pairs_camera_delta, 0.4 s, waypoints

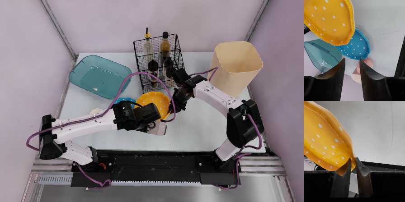R 92 49 930, -31 37 88, 87 48 10, 8. L -63 88 844, 20 12 97, -22 97 -8, 26. Camera 943, -4 -52 -86

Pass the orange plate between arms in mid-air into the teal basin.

R: position x=-18 y=-17 z=-15 rotation rx=+1.7 ry=-5.3 rz=+0.3 grip=-8 | L: position x=+11 y=-4 z=-1 rotation rx=+3.0 ry=-0.9 rz=+3.9
